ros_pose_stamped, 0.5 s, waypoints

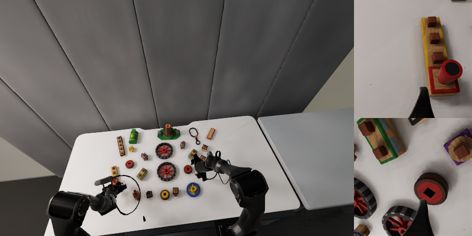R 328 -166 74, 30 26 -92, -89 -27 -37, 54. L 290 295 57, 68 19 -71, 26 -97 0, 45. Camera -75 -47 1007, 65 -4 -76, -9 -100 -3
right_pose: {position: {x: 0.3278, y: -0.1657, z: 0.0740}, orientation: {x: -0.794, y: 0.572, z: -0.048, w: 0.198}}
right_gripper: {position: 0.0535}
left_pose: {position: {x: 0.2903, y: 0.2951, z: 0.0567}, orientation: {x: -0.916, y: -0.121, z: -0.379, w: 0.052}}
left_gripper: {position: 0.0450}

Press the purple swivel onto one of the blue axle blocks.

right_pose: {position: {x: 0.3365, y: -0.2306, z: 0.0521}, orientation: {x: -0.492, y: 0.810, z: 0.165, w: 0.274}}
right_gripper: {position: 0.0530}
left_pose: {position: {x: 0.2903, y: 0.2949, z: 0.0567}, orientation: {x: -0.916, y: -0.121, z: -0.379, w: 0.052}}
left_gripper: {position: 0.0456}
